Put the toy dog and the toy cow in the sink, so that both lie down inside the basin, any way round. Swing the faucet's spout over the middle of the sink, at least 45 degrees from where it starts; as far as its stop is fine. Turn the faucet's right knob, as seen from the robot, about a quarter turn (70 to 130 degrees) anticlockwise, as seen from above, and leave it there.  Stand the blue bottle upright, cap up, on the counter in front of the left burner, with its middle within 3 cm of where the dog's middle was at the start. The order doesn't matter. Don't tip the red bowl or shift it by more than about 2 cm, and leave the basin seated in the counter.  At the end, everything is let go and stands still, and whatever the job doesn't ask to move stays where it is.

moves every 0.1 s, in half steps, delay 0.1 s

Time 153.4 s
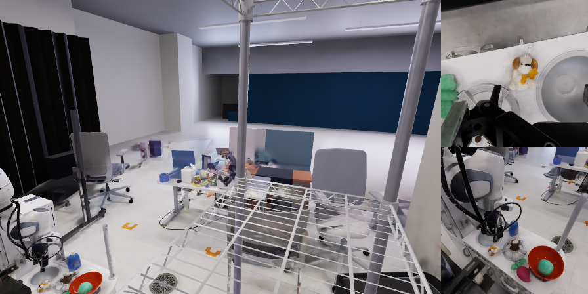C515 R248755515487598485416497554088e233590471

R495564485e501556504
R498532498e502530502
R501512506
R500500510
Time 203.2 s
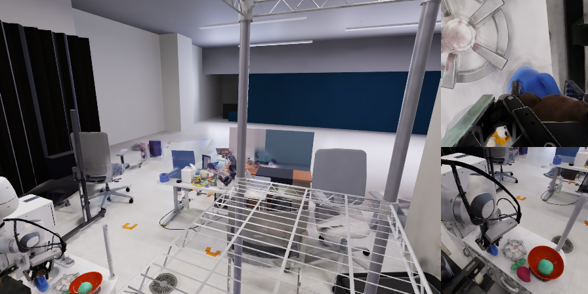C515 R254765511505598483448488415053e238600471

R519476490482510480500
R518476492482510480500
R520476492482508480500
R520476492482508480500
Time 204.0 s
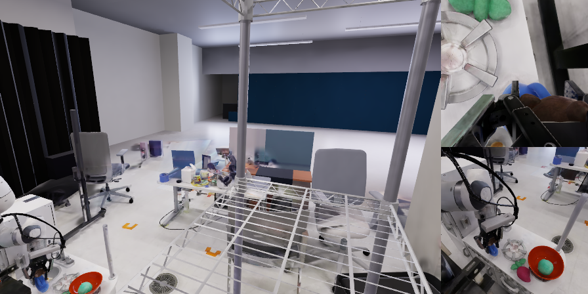C515 R255762507517592464444479420053e229600474

R516494501495506487500
R516496503498506489460
R518494502500506490460
R518494504500506492460
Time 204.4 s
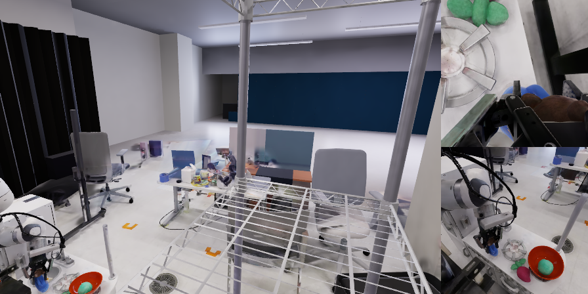C515 R256762507519590462442479421048e226601475

R512494503500504492460
R505494503499502496460
R502498502500500498460
hold
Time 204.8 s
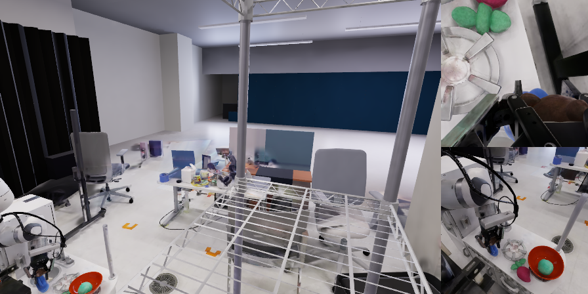C515 R257761508521590461440480422047e226601475

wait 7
R500492498
R502484498
R502478498
R505470497
R504456499
R502444498
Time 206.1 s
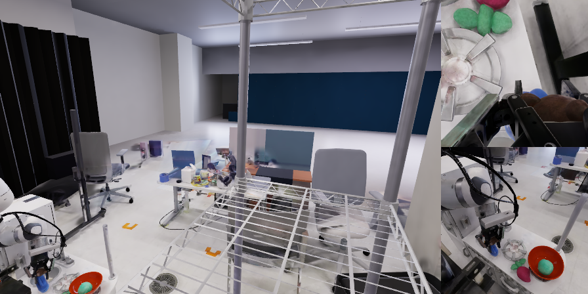C515 R258761508522590461440481422046e226600475

R500424498
R500410498
R499402496
R498400491
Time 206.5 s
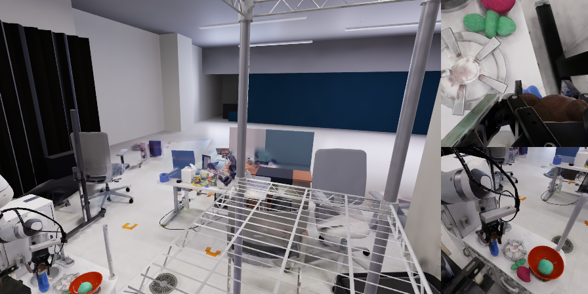C515 R259753511522590463439483423046e226594474

R497422487
R494444482495496503490
R492466480495496503490
R492478482495496503490
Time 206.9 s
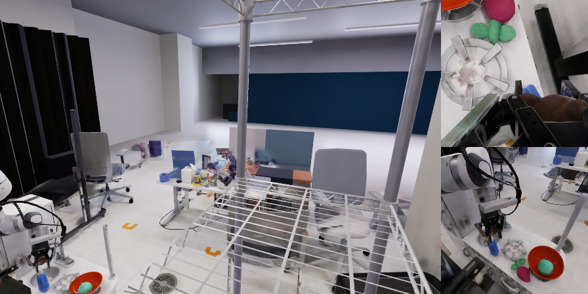C515 R260745511522590462439483423046e225588473

R491482484495496503490
R493480486
R494480490
R493484494
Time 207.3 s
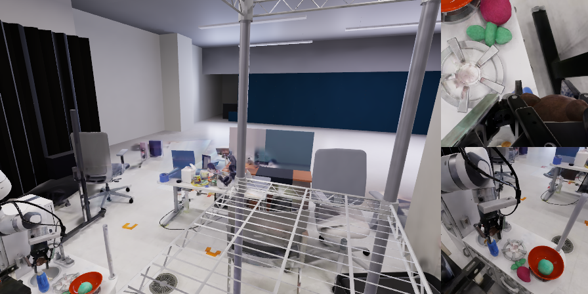C515 R259745510522590461440481423046e225587473

R494488499
R496496499
hold
R502504500
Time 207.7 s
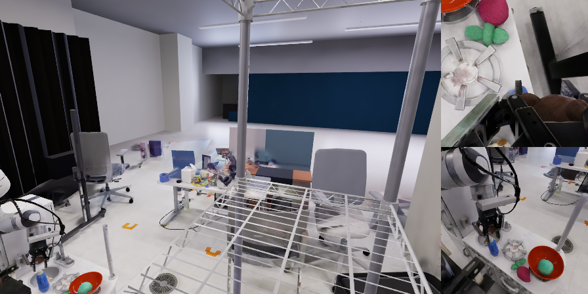C515 R258742509521589461440480422046e225585473

R502506500
R503504503
R503504503
R503504503
R503504503
R503504503
R502504502
R502504502
R501504504
R501504504
R501504504
R499504504
R499504504
R497506503502502498490e500504502
R490508508506512499490e500504502
R479510512511528498490e500504500
R465512521516548499490e502504500
R449516530523568499490e502506500
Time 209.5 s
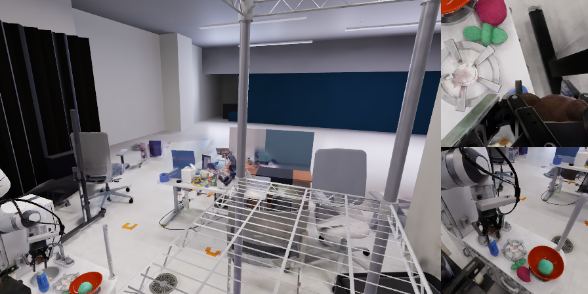C515 R258743509520590461436481425046e226585473

R441518538525584499490e504506501
R435518545527598498490e504506501
R432516551527612498490e506506499
R432514557525622497490e506506499
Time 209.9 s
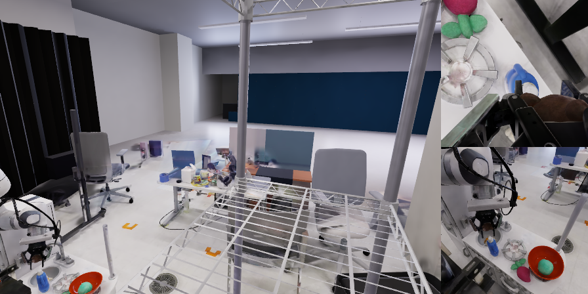C515 R248744515503594467409489460046e226585473

R436512560523632499490e506506499
R441508563518638500490e506508499
R447506564514642503490e506508499
R456502564509644504490e506508499
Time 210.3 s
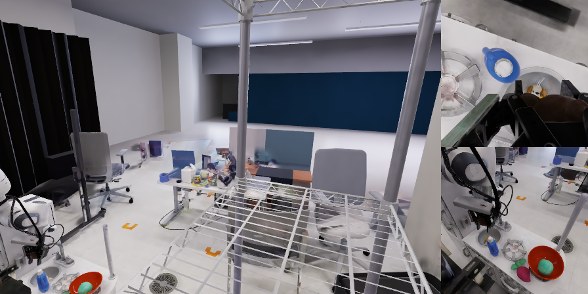C515 R238745524485597481403489523046e227585472

R464500564505642505490e506508499
R473500560502640509490e506508499
R480500553498634510490e506508499
R486500546496626511490e506508501
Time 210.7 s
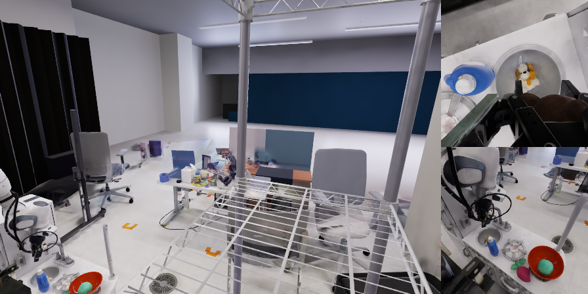C515 R233744533474596495434485573046e228586472

R492502537494614511490e504508501
R497502532494602511490e502506500
R499502524494588509490e502506500
R502504517494570507490e502506500
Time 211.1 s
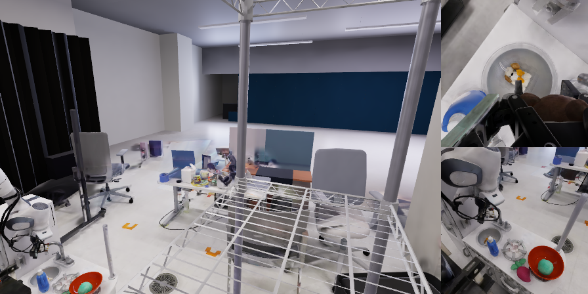C515 R231743539469595509482485597046e229586472

R502506509495550505490e500506500
R503506503496532501490e500504502
R504508499498522500490
R504508499498516500490
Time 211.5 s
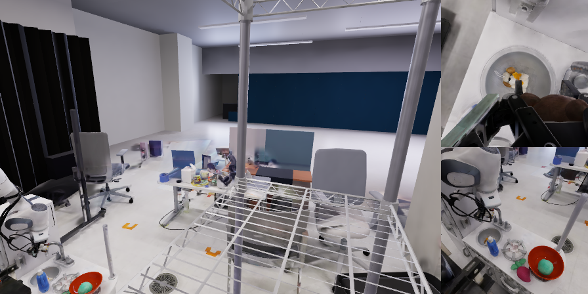C515 R231742541468594514504487599046e230586472

R505508497498512500490
R505508495498510498490
R503508497498508498490
R501506496
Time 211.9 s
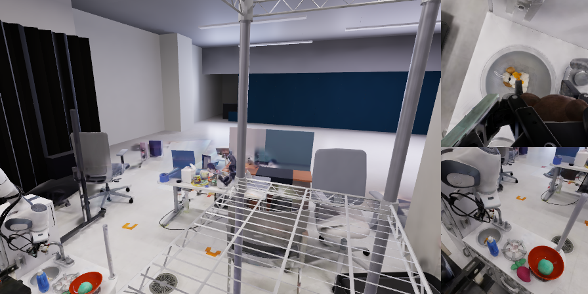C515 R232743541468594514507487599046e230587472

hold
hold
hold
hold
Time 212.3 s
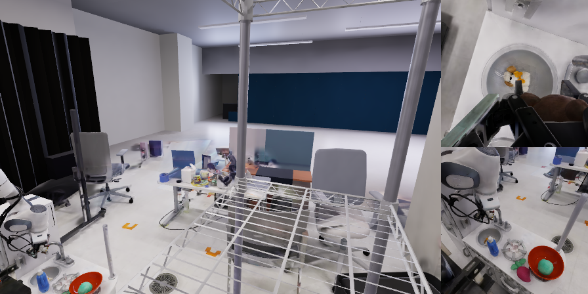C515 R232744540469594515509487599046e230587472

hold
hold
hold
R502498498
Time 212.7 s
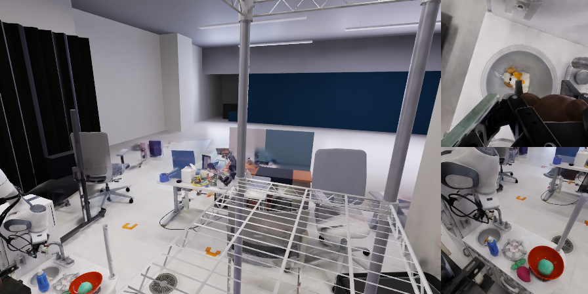C515 R231744541469594515509487599046e230588472

R502498498
R500524498
R498548500
R496578501
R495600505
R494592509
R495598513
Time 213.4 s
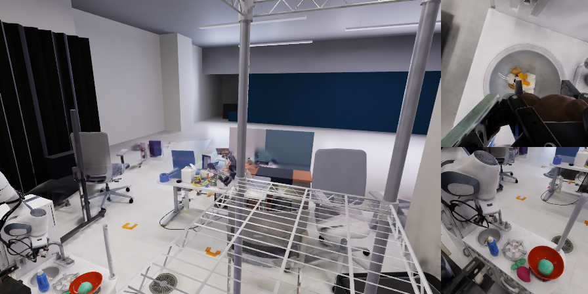C515 R230753539469594513509489599046e229595473

R494600517
R496584520
R496590518
R494596517
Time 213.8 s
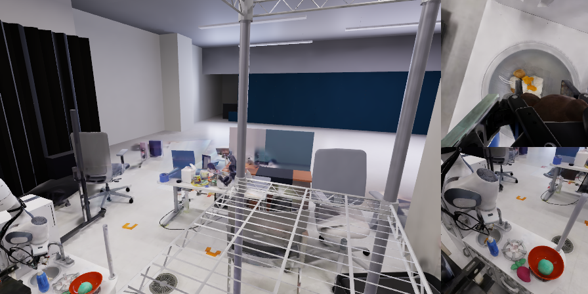C515 R229765539469594513510489599046e228607474

R497584516
R497584514
R497578512
R499560512
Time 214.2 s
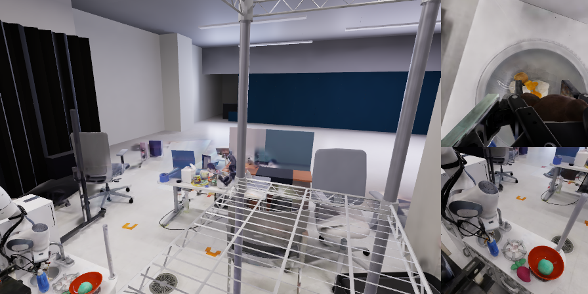C515 R228775540469594515510488599046e227618473

R500556508
R503552507
R501548504
R502538502
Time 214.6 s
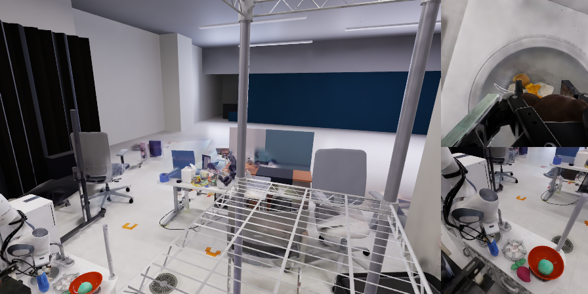C515 R228781541470594515510487599046e226624472

R500534500
R500530500
R498530500
R497530497
